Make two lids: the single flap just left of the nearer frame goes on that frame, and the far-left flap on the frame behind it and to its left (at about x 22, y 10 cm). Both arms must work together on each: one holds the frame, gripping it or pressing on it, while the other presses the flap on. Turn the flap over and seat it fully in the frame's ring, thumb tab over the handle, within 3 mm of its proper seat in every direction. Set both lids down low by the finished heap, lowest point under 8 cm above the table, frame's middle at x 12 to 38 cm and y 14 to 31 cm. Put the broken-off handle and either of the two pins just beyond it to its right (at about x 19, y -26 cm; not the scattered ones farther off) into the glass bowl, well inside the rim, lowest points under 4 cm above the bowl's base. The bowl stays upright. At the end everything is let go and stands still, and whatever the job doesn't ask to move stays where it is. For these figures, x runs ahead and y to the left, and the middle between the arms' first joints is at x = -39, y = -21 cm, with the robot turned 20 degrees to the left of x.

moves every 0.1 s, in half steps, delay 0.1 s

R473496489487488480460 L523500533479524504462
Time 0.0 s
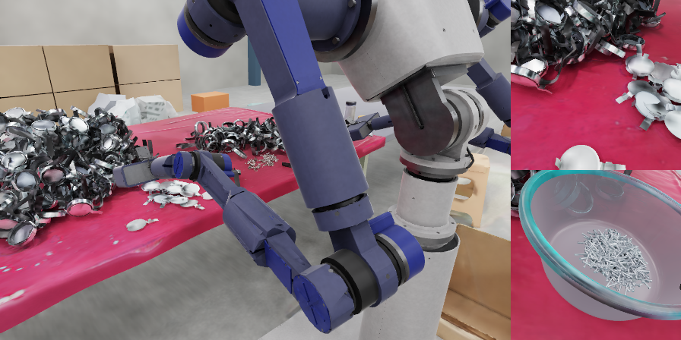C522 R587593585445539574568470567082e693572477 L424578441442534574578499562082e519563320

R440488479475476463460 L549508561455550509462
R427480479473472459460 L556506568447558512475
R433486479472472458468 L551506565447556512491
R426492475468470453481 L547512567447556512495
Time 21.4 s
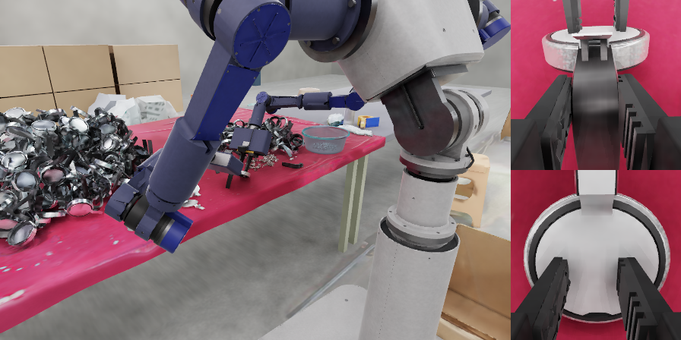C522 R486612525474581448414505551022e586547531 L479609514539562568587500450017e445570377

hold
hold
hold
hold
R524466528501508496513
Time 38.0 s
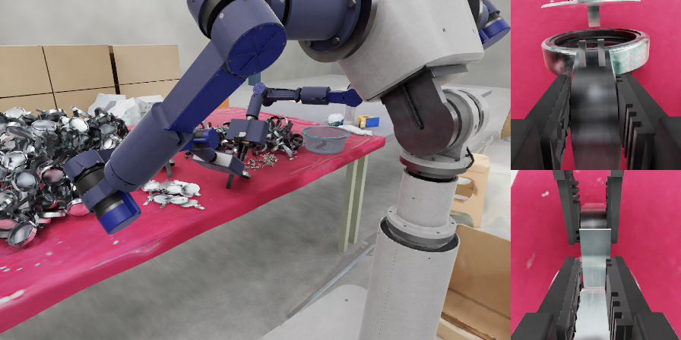C522 R483602520474579445414507550011e585544533 L480610515539562568587500450018e428557381

R501508496
hold
hold
hold
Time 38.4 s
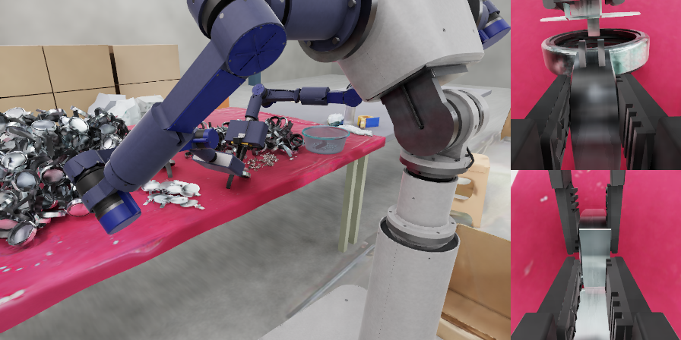C522 R482603519474579445414507551011e584544532 L480610515539562568587500450018e428557381

R504504505
R507508511
R505510504
R501508496
R499508494
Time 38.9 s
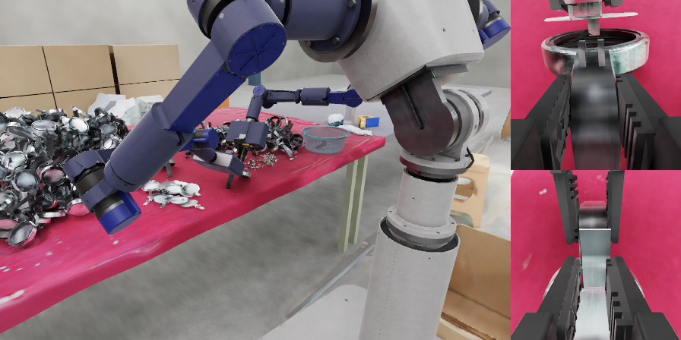C522 R483604520474579445414507550011e585544533 L480610515539562568587500450018e428557381

R500506497
hold
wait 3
R500500500500498500514
R500500500500498500511
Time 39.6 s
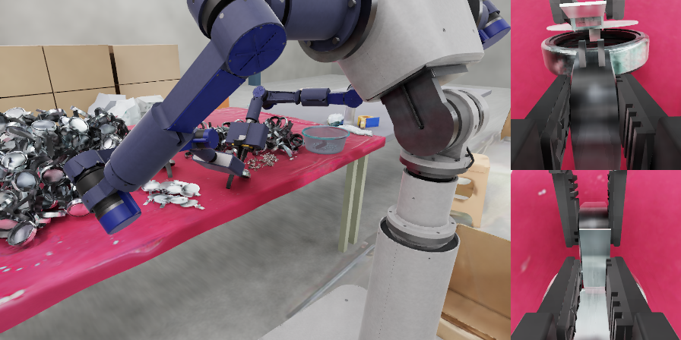C522 R483605520474579444414507550013e584545532 L480610515539562568587500450018e428557381

R500500500500500500505
hold
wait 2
R502496504505500496500
R504494508511500493500
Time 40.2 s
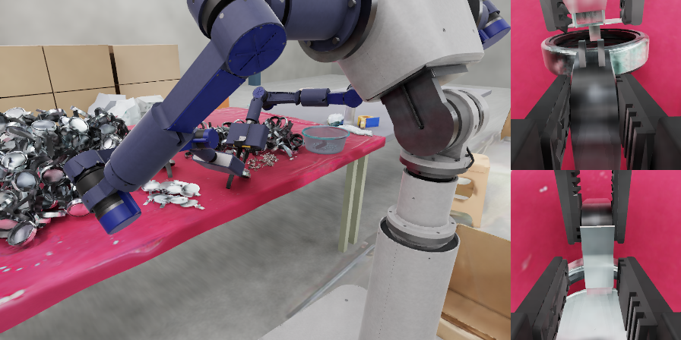C522 R483606520475580445414508550022e584544532 L480610515539562568587500450018e428557381

R513510523507500498500
R523528536
R521530529
R512522514
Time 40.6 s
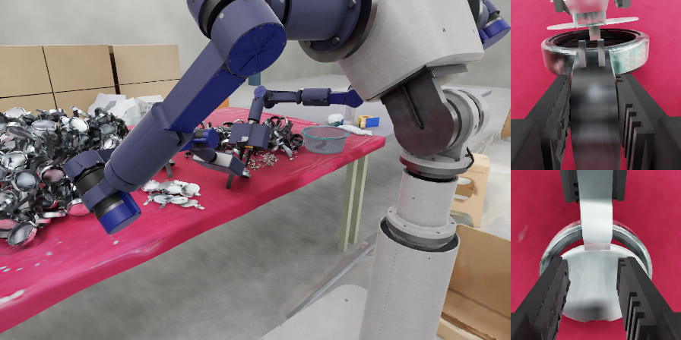C522 R486608525476582448414507550022e586545534 L480610515539562568587500450018e428557381

R503518500
R497516488
R497514488
R496510492
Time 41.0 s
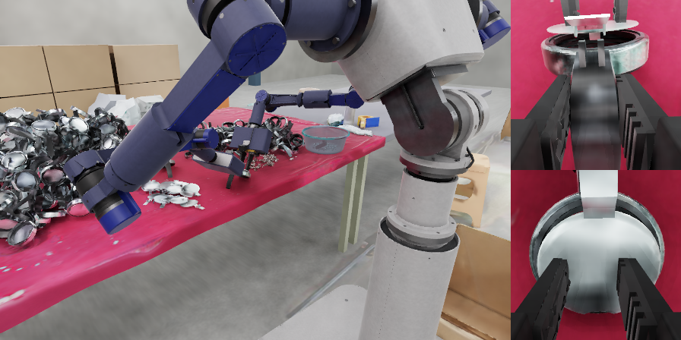C522 R487612525476582449414507551022e586545534 L480610515539562568587500450017e428557381

R498506496
hold
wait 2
R507468520
R515434542
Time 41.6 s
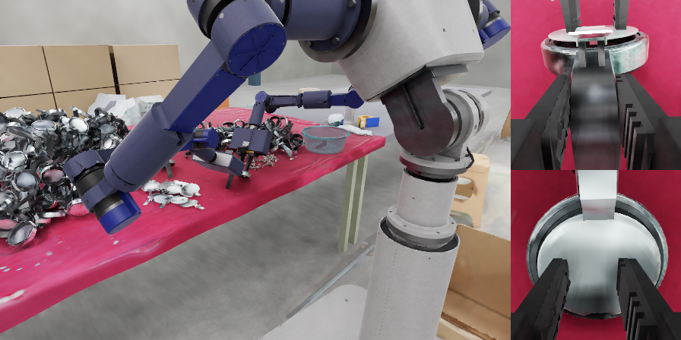C522 R487612525476582448414507551022e586545534 L480610515539562568587500450017e427556381

R521426551 L481460511500496500490
R519430547 L461418521500490500490
R520430546 L431440543502466501490
R520430546 L412486556500444500490
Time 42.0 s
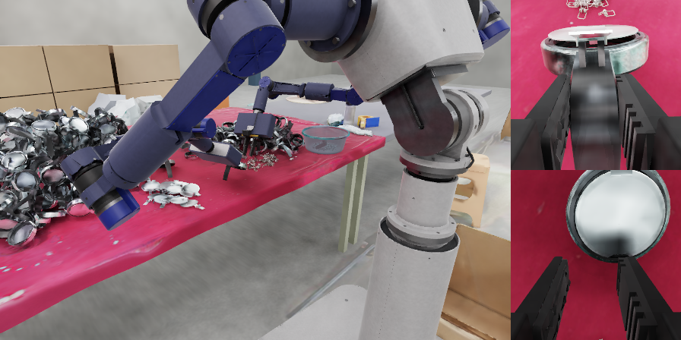C522 R491598534477582448414508550022e589543540 L474601518534562571590500457017e428556383

R511458529 L406502559500442500490
R503490510 L398500563502442501490
R500500500 L398498563500442500490
L400496564500444500490
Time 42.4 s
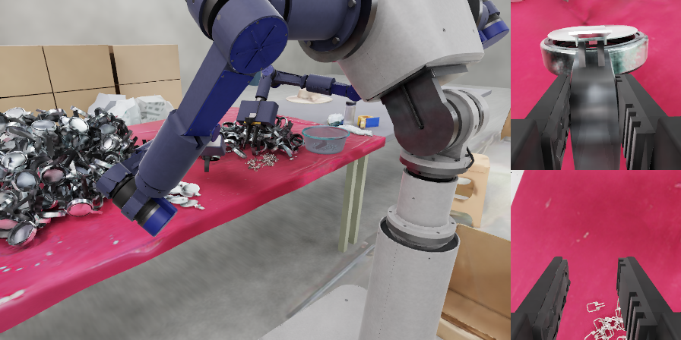C522 R493589539476582449414506551022e590541544 L452600531500562578600500500017e440565388

L411516560502450501490
L424534553502458501490
L464546527500478500490
L498550506
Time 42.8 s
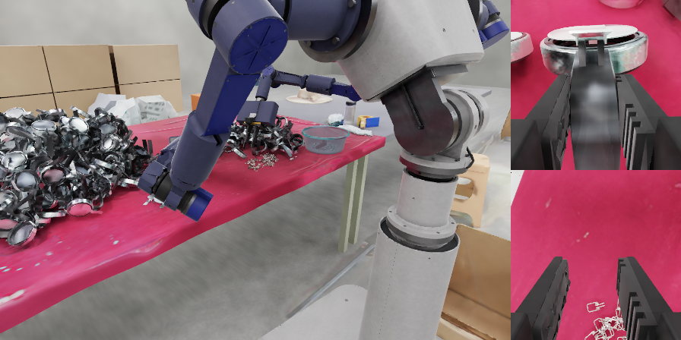C522 R493589539476582449414506551022e590541544 L434605542474562574594500534017e452568400

L503532500
L503510500
hold
hold
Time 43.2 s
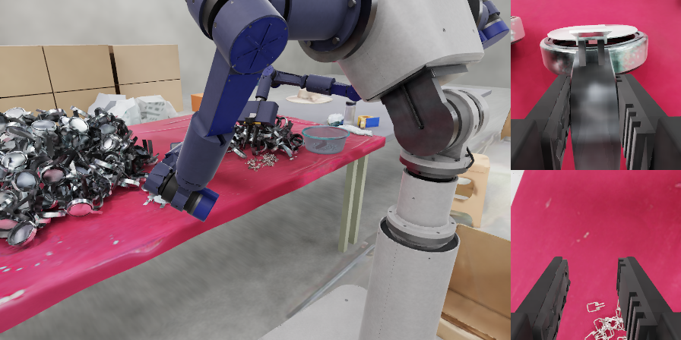C522 R493589539476582449414506551022e590541544 L434610543473562574594500535017e455569401

hold
L500500500500500500525
L500500500500500500525
L502476484500500500518
L504452465
L511446460
